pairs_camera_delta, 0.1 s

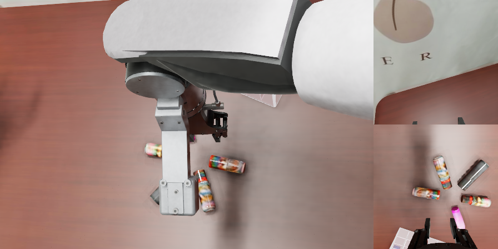R 26 16 666, 22 32 92, -97 -2 23, 34. L -369 -123 725, 38 -56 74, 92 27 -28, 70. Camera 707, -22 -34 -92

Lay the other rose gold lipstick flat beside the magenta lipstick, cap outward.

R: position x=+0 y=-64 z=+9 rotation rx=+2.1 ry=+3.2 rz=+8.7 grip=+1
